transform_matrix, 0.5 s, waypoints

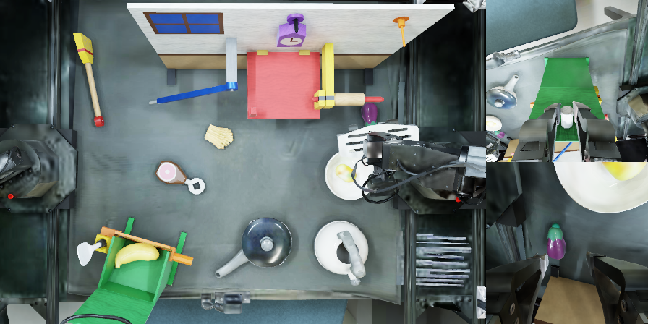R 95 -296 82, 28 -17 -95, -11 97 -21, 44. L -300 232 225, 37 -10 -92, 27 96 0, 16. Camera 1 2 868, 2 -2 -100, 1 -100 2
right matrix: -0.954 -0.110 0.279 0.095 -0.161 0.972 -0.168 -0.296 -0.253 -0.206 -0.945 0.082; gripper: 0.044
left matrix: -0.889 0.269 0.370 -0.300 0.250 0.963 -0.101 0.232 -0.384 0.003 -0.923 0.225; gripper: 0.016

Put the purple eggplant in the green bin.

right matrix: -0.956 -0.107 0.274 0.121 -0.158 0.972 -0.172 -0.312 -0.248 -0.208 -0.946 0.068
left matrix: -0.889 0.269 0.371 -0.300 0.250 0.963 -0.100 0.232 -0.384 0.004 -0.923 0.224; gripper: 0.013
